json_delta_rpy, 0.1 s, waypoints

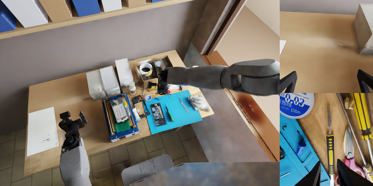R 562 -244 33, 0 1 -100, 90 -44 0, 24. L 549 338 121, 89 6 -44, 7 -100 0, 89. Base. Head -18 62. Camera 178 37 915, 43 -14 -89, -32 -95 -1

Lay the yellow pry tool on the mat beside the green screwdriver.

{"right": {"position": {"x": 10.4, "y": 4.2, "z": 4.7}, "rotation": {"roll": 0.3, "pitch": -1.1, "yaw": 0.5}}, "left": {"position": {"x": -0.1, "y": -0.1, "z": 0.3}, "rotation": {"roll": 0.3, "pitch": -0.3, "yaw": 0.0}}, "base": {"forward": -0.2, "left": -0.3, "turn_left": 0.1}, "head": {"pan": 0.0, "tilt": 0.2}}
